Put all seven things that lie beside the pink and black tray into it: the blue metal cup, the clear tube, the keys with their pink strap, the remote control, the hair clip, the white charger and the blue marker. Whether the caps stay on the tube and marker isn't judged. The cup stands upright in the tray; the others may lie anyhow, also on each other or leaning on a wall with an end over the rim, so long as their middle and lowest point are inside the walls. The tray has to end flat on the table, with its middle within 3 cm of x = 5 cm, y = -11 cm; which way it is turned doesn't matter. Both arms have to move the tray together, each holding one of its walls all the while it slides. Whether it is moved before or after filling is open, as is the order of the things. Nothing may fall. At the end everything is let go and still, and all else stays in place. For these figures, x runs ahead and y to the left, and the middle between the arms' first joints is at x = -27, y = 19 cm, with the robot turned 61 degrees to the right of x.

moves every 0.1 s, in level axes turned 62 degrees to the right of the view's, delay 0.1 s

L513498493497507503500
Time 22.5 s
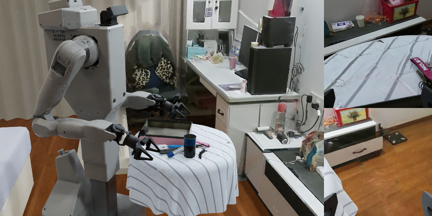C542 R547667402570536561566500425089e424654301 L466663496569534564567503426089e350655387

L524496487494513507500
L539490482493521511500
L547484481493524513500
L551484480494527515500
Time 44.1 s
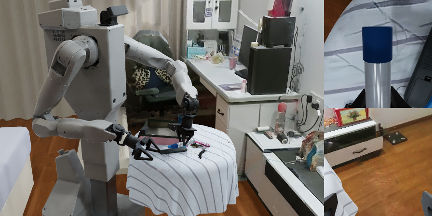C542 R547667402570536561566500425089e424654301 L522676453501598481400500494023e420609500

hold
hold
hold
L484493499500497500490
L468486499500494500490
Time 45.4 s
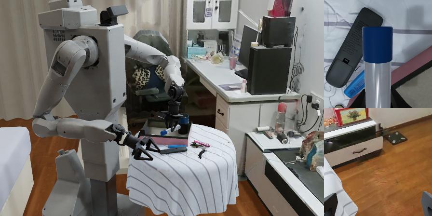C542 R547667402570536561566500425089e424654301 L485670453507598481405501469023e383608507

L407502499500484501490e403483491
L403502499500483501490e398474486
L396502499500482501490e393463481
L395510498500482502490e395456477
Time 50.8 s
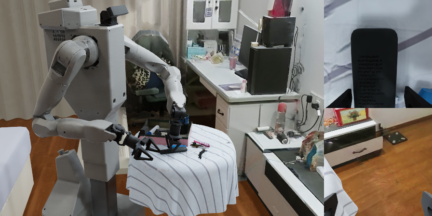C542 R547667402570536561566500425089e424654301 L499693447495598482403500525048e403620498

L502501498499500500460
L501501498499500499460
L501501498500500499460
L501481498
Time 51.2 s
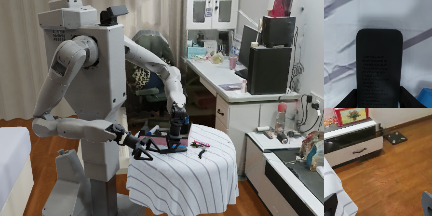C542 R547667402570536561566500425089e424654301 L500693447495598482403500526043e404620498

L501460498
L501450499
L506449505
L503470505
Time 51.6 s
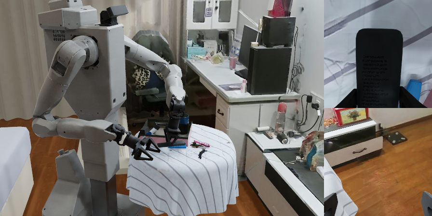C542 R547667402570536561566500425089e424654301 L499681446495598481403500526043e404617500

L500490502
hold
hold
hold
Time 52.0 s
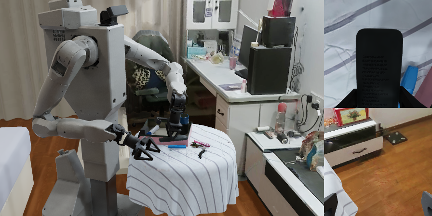C542 R547667402570536561566500425089e424654301 L501675447496598482403501526043e404614502

hold
L486494505500496500490
L473488509500492500490
L453488517500488501490
L444490525500484500490
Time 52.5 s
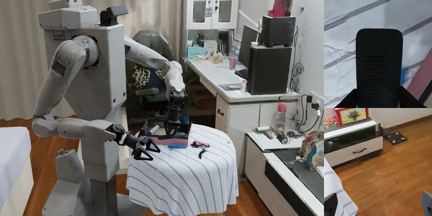C542 R547667402570536561566500425089e424654301 L492672449497598482402500517043e394612504

L437495526500482500490e426480512
L432499527500481500490e419477508
L435512525500483501490e423481501
L437523524500483501490e427485495
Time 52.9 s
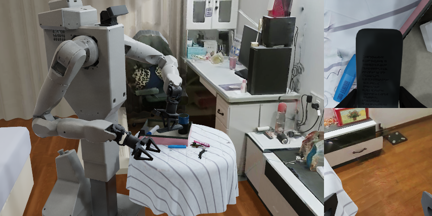C542 R547667402570536561566500425089e424654301 L476671455500598481400501501043e376608506

L455539516500488501490e450497491
L472550508500494502490e474509489
L491543500
L501532495
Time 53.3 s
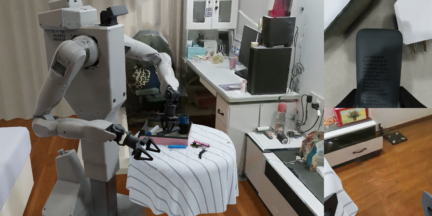C542 R547667402570536561566500425089e424654301 L461686462501598482401499487043e360607504

L503518496
L503510499
L502505500500500499514
L501503500500500499511
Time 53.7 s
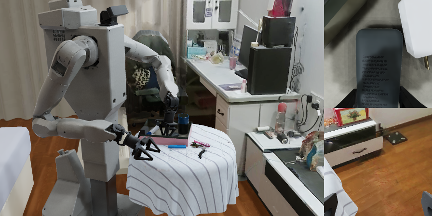C542 R547667402570536561566500425089e424654301 L461692460502598481401499487043e361611503

L501501499500501499510
hold
hold
hold
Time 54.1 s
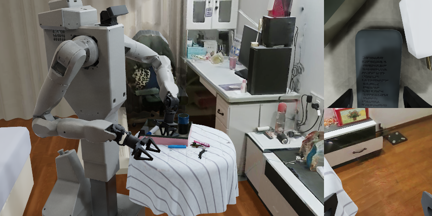C542 R547667402570536561566500425089e424654301 L462693460502598481401500488052e361610503

L501483500
L501465500
L506447499502503501500
L514439503505506502500
L531458499510517504489
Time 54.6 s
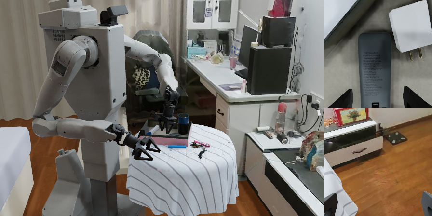C542 R547667402570536561566500425089e424654301 L461680459498598482400497491052e363608505

L546478492514526505489
L556493485517532506485e595507503
L559496483519536507492e604499500
L558510488520535505491e597498495
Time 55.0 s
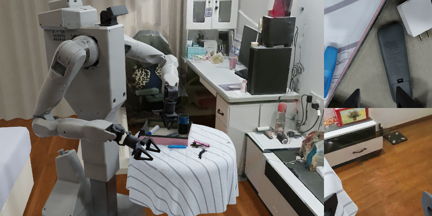C542 R547667402570536561566500425089e424654301 L474673456489599499402489519032e384608507

L557523491521535504500e589501489
L543531492516527503500e566506487
L529533494511519502500e544510486
L515521495505509501500e523507491
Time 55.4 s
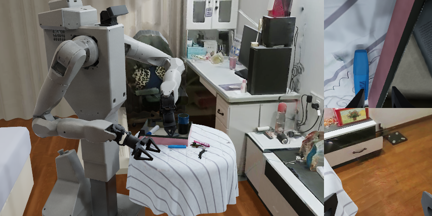C542 R547667402570536561566500425089e424654301 L486680455489598519411482542028e403608505

L505506498
L500499504
L499499503
L500499502
